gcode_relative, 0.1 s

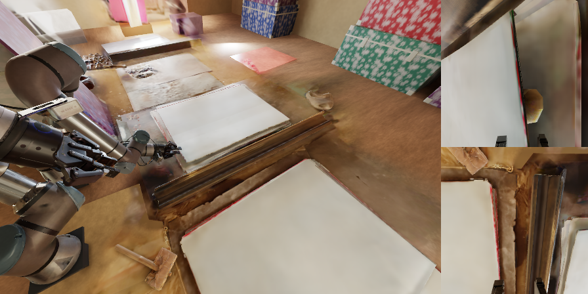R 372 -273 523, 47 2 -88, -1 100 1, 30. L 590 127 29, 85 0 -53, -53 0 -85, 30. Camera 492 -586 845, 33 56 -76, 87 -50 1

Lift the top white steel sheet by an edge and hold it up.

T1 G91 G1 X0.0 Y0.0 Z0.0 A0.0 B0.0 C0.0 S29.6
T2 G91 G1 X-0.2 Y0.0 Z-0.3
